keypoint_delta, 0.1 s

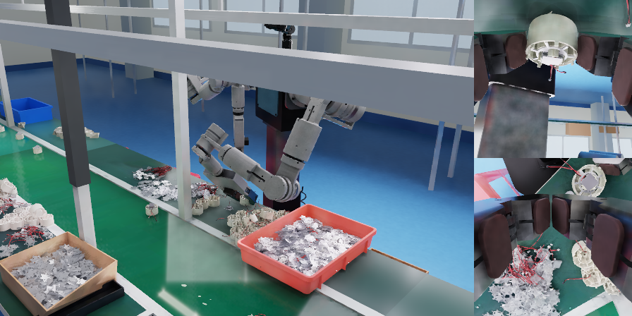R 10 759 1878, 2 100 6, 1 6 -100, 18. L 40 867 1828, 41 71 58, -82 1 57, 49. Camera 889, 0 34 94, 100 0 0

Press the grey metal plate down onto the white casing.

R457477542501503486500500495 L503486496500500499494500507
